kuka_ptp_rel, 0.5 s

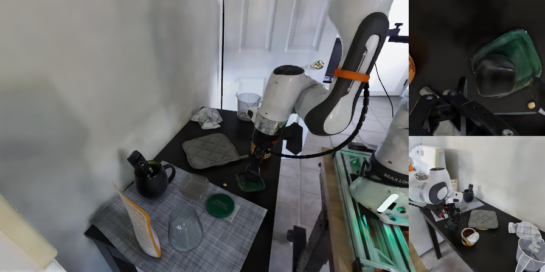R joints -18 3 15 -167 -30 179 29, 366 27 54, 15 -1 -99, 2 100 0, 73. Camera 309 569 530, 34 -76 -55, -92 -39 -3

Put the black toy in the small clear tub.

PTP_REL {A1 0.80, A2 0.05, A3 -0.67, A4 0.07, A5 0.21, A6 0.02, A7 -0.07}
GRIP(73.7)
